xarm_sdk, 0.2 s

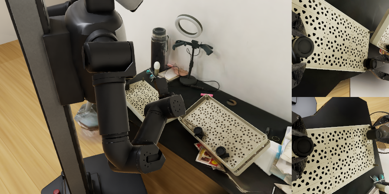R 233 8 83, -5 72 -69, 100 7 0, 38. L 162 284 80, 33 -70 -64, -90 -43 0, 49. Camera -92 -861 886, 25 75 -61, 95 -32 0
right.set_servo_cartesian([233.4, 8.1, 83.0, -179.6, -46.6, 93.6])
right.set_gripper_position(352)
left.set_servo_cartesian([161.6, 284.2, 80.5, -179.9, -50.5, -64.6])
left.set_gripper_position(449)

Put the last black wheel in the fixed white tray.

right.set_servo_cartesian([235.1, -0.6, 93.0, -179.7, -46.6, 93.6])
right.set_gripper_position(0)
left.set_servo_cartesian([163.4, 281.5, 91.2, -180.0, -50.7, -64.5])
left.set_gripper_position(63)
